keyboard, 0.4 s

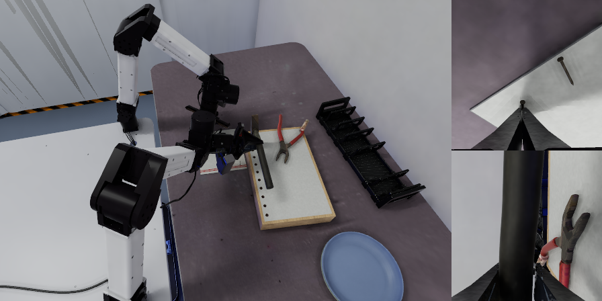R 97 584 428, 97 20 13, -21 98 4, 21. L -80 703 558, -19 94 -30, 85 1 -52, 0. Camera 719, 0 82 57, 100 0 0

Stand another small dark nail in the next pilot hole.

R> x21 L> d7 r24 s2 i1 e3 l4 x1
